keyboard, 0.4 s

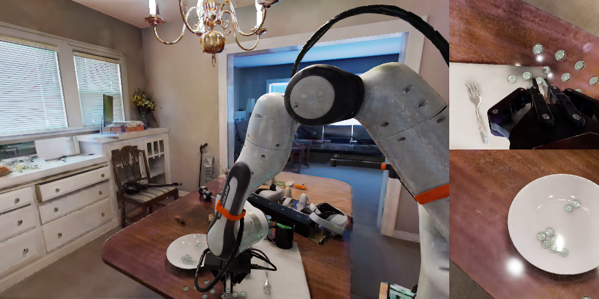R 14 606 626, 0 100 0, -99 0 17, 18. Camera 621, 0 20 98, 100 0 0

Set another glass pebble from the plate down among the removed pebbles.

> a12 r45 w12 z16
